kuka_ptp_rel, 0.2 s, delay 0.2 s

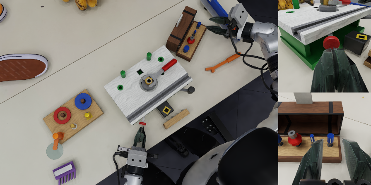R joints -23 -59 -2 34 40 9 52, 356 -321 73, 83 41 -37, 44 -90 0, 27. L joints 23 43 -15 -27 -26 -13 -20, 210 78 56, 70 -71 -10, -71 -70 1, 0. Camera 164 128 771, 20 -15 -97, -59 -81 1

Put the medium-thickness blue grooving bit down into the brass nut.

R: PTP_REL {A1 -4.58, A2 2.91, A3 2.31, A4 5.05, A5 -2.55, A6 -2.12, A7 0.12}
R: GRIP(28.1)
